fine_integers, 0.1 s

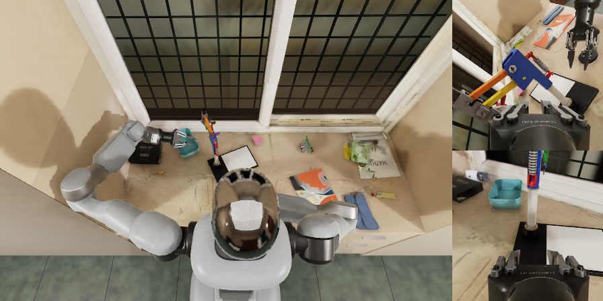R 409 45 92, 70 40 -59, 51 -86 2, 48. L 528 203 240, 15 -85 -50, -76 23 -61, 22. Camera -151 26 1309, 50 2 -86, 0 -100 -2
40874,4515,9191,-25293,-6995,-12830,4804,52793,20328,24027,11473,-22100,13676,2211

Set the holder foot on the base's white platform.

39084,1739,10886,-25356,-8195,-11852,4774,52793,20325,24030,11462,-22120,13673,2243
